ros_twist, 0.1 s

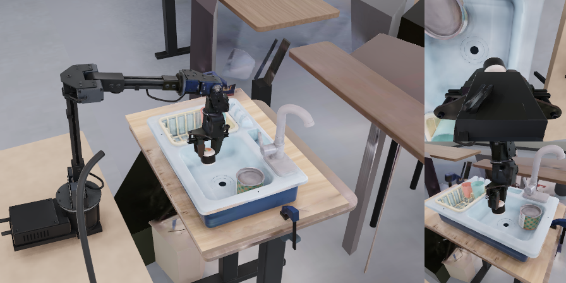R 298 -50 137, -13 -1 -99, -99 -4 13, 28. Camera -61 -873 824, 33 73 -60, 91 -42 -1

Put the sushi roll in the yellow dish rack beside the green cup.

twist: {linear: {x: 0.004, y: 0.081, z: 0.019}, angular: {x: 0.03, y: -0.06, z: 0.28}}
gripper: {position: 0.022}
